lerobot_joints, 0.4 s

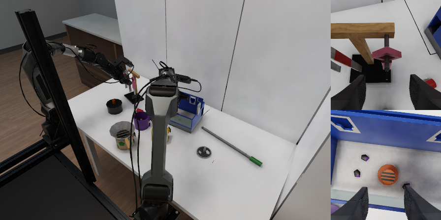R joints 35 119 -95 -11 47 25, 436 -44 140, 40 12 -91, 26 -97 -1, 43. L joints -4 89 -53 -19 18 27, 404 251 165, 62 -17 -77, -26 -97 0, 53. Camera -252 -534 764, 61 48 -63, 62 -78 0
{"right_j1.pos": 35.4, "right_j2.pos": 118.6, "right_j3.pos": -95.5, "right_j4.pos": -10.9, "right_j5.pos": 47.2, "right_j6.pos": 25.4, "right_grip.pos": 44, "left_j1.pos": -4.0, "left_j2.pos": 89.0, "left_j3.pos": -53.4, "left_j4.pos": -19.3, "left_j5.pos": 18.4, "left_j6.pos": 26.9, "left_grip.pos": 53}

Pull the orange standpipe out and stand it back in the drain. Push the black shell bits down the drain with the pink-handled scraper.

{"right_j1.pos": 35.2, "right_j2.pos": 119.1, "right_j3.pos": -95.9, "right_j4.pos": -11.0, "right_j5.pos": 48.2, "right_j6.pos": 25.5, "right_grip.pos": 44, "left_j1.pos": -3.5, "left_j2.pos": 89.3, "left_j3.pos": -54.1, "left_j4.pos": -20.0, "left_j5.pos": 19.0, "left_j6.pos": 27.6, "left_grip.pos": 54}
